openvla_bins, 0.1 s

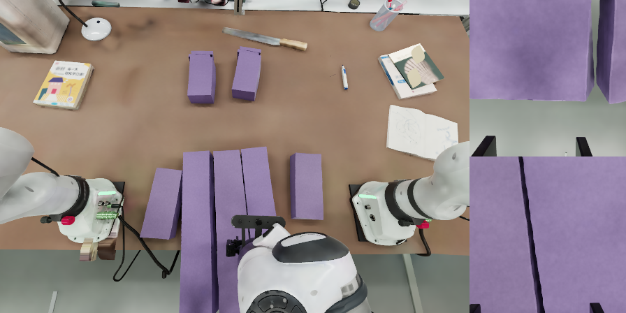R 50 256 535, 2 19 98, 100 1 -2, 81. L -112 503 482, 12 24 96, 99 -10 -10, 62. Camera 695, 1 -28 -96

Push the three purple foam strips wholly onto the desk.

130 149 122 127 128 126 249 128 128 128 128 128 128 179
